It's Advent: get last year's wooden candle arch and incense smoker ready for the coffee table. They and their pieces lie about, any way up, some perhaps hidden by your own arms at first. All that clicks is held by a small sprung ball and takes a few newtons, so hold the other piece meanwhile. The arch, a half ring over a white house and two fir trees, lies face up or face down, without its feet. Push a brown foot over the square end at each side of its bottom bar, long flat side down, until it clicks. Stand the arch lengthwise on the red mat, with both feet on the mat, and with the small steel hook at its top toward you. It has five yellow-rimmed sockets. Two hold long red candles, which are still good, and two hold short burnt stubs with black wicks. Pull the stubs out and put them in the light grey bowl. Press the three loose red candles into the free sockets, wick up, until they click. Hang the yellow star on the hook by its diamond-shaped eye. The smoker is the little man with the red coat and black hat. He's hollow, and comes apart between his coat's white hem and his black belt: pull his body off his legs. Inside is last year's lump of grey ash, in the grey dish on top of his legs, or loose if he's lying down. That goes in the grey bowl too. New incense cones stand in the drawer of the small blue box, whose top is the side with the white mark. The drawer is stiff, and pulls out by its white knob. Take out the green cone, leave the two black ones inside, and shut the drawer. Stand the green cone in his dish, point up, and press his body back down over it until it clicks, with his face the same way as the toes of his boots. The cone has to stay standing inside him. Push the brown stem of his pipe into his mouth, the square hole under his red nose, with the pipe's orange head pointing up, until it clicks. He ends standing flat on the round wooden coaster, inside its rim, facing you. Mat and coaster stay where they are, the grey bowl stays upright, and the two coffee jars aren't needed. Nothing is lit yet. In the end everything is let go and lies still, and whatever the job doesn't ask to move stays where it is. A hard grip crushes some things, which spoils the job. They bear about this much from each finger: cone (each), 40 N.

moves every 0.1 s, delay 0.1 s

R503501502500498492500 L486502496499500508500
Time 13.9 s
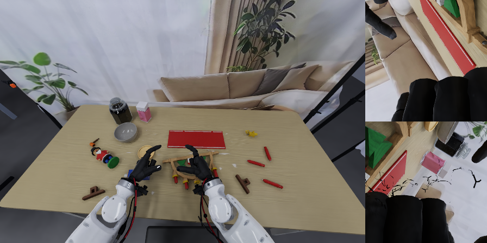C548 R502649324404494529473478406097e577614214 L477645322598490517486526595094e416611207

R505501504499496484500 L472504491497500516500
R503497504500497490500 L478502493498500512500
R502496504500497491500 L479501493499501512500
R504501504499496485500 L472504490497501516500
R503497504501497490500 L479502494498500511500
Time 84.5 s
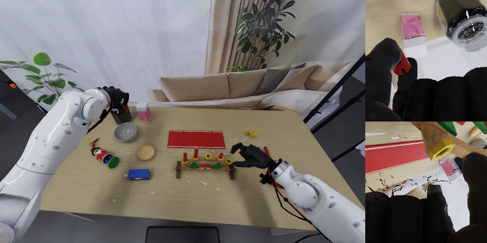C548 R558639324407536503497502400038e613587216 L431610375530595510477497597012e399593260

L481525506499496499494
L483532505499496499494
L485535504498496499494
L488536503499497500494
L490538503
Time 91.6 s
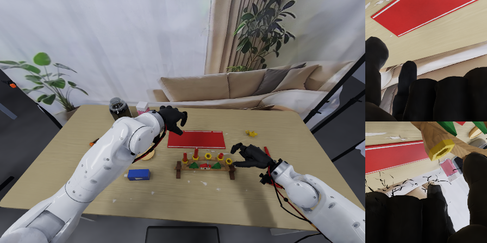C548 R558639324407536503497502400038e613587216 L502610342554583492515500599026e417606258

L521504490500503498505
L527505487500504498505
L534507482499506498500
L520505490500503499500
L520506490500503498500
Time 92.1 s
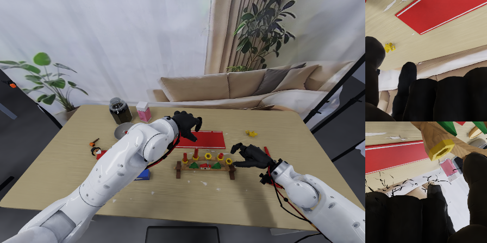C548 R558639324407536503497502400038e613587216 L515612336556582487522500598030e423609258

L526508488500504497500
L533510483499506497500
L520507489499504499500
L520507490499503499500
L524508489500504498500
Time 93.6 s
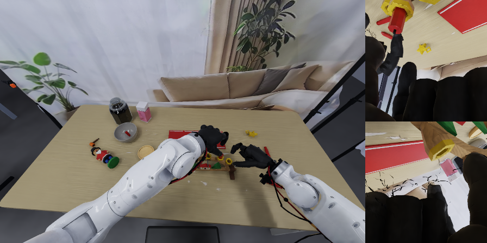C548 R558639324407536503497502400038e613587216 L540621325559578480535498594030e434612256

L505506497
L503506497
L502503498
hold
hold
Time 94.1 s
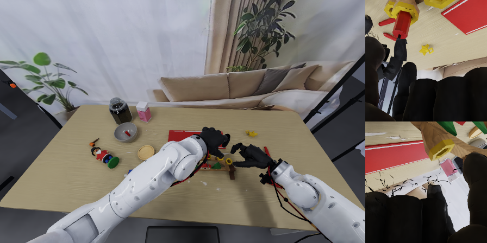C548 R558639324407536503497502400038e613587217 L542622324560577479536497593030e435613256

hold
R495509500 L502511499
R491519500500500501500 L504522498
R491521500 L503525497
R493518501 L503521498
R495512502 L502514499
R497508501 L502510498
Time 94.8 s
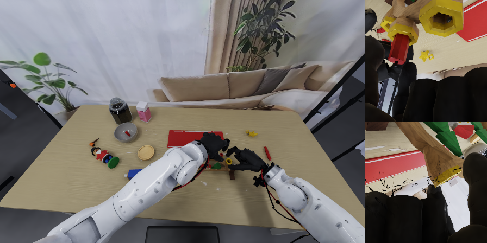C548 R554648324406535503497502400038e609593217 L543632324560577480536497593030e436614254

R499504501500500500460 L501505499500500500468
R500502500500500500460 L501503499500501500468
R500501500500500500481 L500502499500501500493
R500502500500500500481 L500502500499500500493
R500502500500500500481 L500502499499500500493
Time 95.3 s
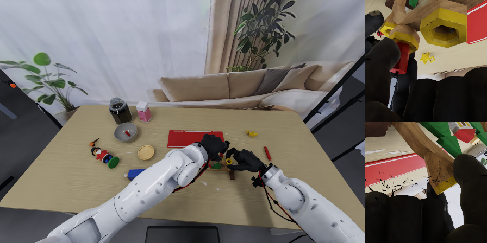C548 R554648324406534503497502400025e608594218 L544633324560577479536497593012e436614253

hold
R500503500 L499500499
R501505500 L499499499
R501505500 L500494499
R501504500 L500489499
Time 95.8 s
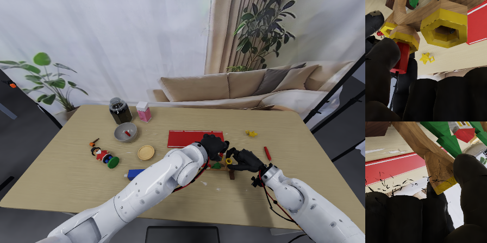C548 R554648324406534503498503400025e608594218 L543633324560577479536498593012e436614253

R502504499 L501486499
R502504500 L501485500
R502504500 L501488500
R502503500 L501489501
R502502499 L500489502
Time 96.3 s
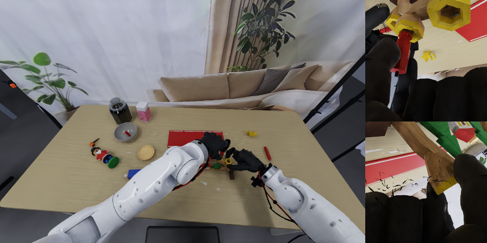C548 R553648324406534503498503400025e608594218 L543629323560577478537498593012e436613254

R502501499 L500489502
R502501499 L500491501
R502501500 L500494501
R502501500 L500496502
L500496502
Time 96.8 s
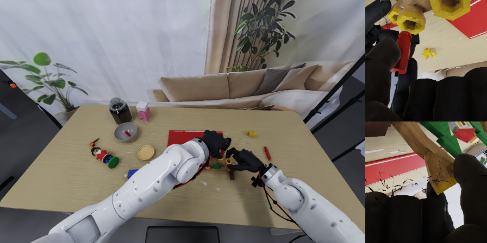C548 R554648324406534504497503400025e608594218 L544626323560577478537498593012e436613255

L500497502
L500498501
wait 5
R500501500500500500519 L487493505500497500493
R499500500500500500519 L475487511500494500493
R499500501500500500514 L468486515500492500493
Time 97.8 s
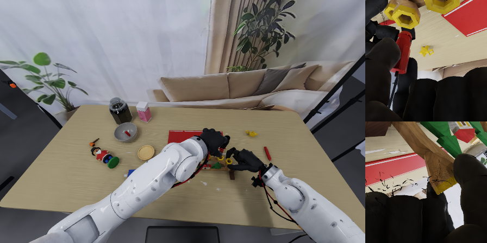C548 R554649324406535503497502400029e608594218 L541623325561577480534497594012e435613255

R497498501 L481493508500496500493
R498498501 L481492507500496500493
R498498500 L474489510499494500493
R497498500 L468486514500492500493
R498498500 L481492508500496500493
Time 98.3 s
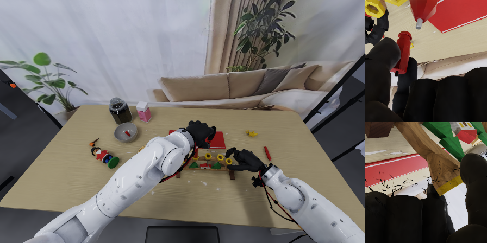C548 R554649324406535503497502400034e608594218 L528617331563577487523498597012e429612254

R498490500 L481493508500496501493
R498481500 L473491511500494501493
R500476500 L467487515500492500493
R500486500 L481493508500495500493
R495487500500500498500 L481495508500496500493
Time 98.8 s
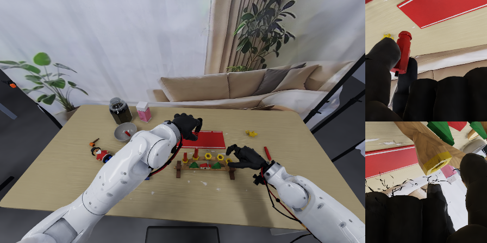C548 R554641325406534503497503400034e611590217 L515611337564577494513497599012e423611254

R491483499500500496500 L473495511499494500493
R489477499501500495500 L465493515500492500493
R484479499500500492500 L466496514500492500494
R479480498500500490500 L466498515499492501494
R475479498501499489500 L466499515499492501494
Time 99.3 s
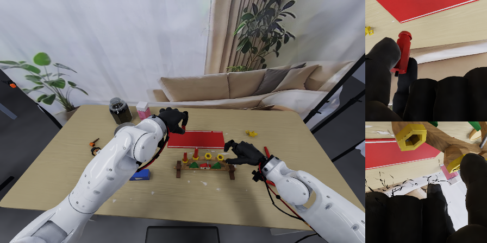C548 R549634325410544505496502400034e613586216 L502608342564577500502498600012e419610253

R475480498501499489500 L466499515500492500494
R475479499501499490500 L465501514500492500494
R475479499500500490500 L465502515500492500494
R484486499501500494500 L478502509500495500494
R487495499501499497500 L478503509499494500494
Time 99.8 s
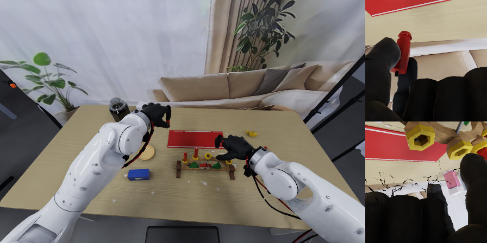C548 R537625324421561505496503400034e614586220 L485607350564576509488498599012e413608250

R489504500500500496500 L472503512499493500494
R485504500500499496500 L464503516500492501494
R489502500 L477503510500495501494
R495499500 L478503509499495500494
L472503512499493500494
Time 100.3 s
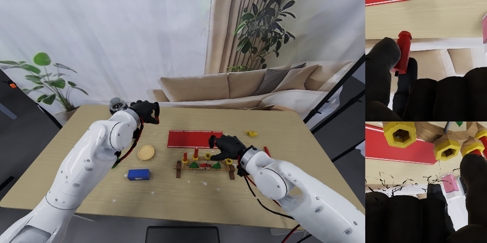C548 R533627324424565504497503400034e613588222 L474607355563576515479498598012e411607249

L464503516499491501494
L478503509500495501494
L477504509500495500494
L471507512500493500494
L466509514499492501494
